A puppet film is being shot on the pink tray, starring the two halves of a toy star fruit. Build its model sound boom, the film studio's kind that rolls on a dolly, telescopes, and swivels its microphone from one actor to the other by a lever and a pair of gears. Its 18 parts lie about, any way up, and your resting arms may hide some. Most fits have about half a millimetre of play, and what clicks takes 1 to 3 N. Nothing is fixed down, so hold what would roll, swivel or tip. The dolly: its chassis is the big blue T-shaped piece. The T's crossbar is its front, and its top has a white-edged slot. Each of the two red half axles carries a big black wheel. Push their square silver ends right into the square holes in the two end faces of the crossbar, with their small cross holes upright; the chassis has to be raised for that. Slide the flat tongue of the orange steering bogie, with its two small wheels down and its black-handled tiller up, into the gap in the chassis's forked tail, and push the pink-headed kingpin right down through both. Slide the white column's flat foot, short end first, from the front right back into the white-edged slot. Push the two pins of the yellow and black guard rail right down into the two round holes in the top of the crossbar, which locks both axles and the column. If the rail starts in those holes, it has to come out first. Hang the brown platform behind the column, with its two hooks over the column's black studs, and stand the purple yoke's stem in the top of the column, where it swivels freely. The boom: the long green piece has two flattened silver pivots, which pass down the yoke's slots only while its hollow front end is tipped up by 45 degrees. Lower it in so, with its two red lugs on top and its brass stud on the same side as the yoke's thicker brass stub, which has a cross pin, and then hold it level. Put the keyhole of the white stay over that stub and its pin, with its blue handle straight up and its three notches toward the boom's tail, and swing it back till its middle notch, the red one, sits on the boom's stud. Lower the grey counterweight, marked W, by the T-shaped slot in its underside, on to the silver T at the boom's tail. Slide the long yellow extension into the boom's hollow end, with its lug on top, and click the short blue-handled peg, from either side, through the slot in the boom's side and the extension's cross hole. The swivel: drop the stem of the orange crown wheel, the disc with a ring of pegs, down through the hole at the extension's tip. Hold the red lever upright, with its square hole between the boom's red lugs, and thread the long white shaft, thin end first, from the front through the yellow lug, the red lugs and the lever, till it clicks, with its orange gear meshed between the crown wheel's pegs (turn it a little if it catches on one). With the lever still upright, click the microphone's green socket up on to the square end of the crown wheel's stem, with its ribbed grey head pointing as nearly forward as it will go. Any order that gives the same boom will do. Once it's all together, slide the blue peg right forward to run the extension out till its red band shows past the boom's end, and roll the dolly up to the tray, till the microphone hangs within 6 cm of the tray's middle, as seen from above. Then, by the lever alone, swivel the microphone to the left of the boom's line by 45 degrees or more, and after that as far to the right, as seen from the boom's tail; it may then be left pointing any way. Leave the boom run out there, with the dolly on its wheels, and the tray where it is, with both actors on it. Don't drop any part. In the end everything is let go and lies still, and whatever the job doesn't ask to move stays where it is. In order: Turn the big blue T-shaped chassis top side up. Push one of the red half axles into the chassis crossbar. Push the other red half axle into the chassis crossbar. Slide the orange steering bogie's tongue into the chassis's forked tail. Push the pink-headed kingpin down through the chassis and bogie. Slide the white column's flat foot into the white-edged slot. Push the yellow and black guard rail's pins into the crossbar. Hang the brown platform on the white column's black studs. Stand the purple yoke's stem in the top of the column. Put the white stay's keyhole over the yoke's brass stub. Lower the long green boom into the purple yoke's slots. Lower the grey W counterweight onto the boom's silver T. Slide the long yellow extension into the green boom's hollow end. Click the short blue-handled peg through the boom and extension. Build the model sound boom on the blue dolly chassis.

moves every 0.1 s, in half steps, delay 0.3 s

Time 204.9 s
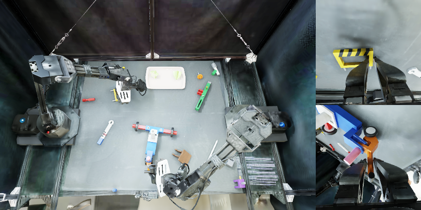C566 R489726279448572547506558418011 L446743368476597493527499404008

L499490502
L499478502
L499468502
L504460502
L507464503
L511472505
L513480506502500494494
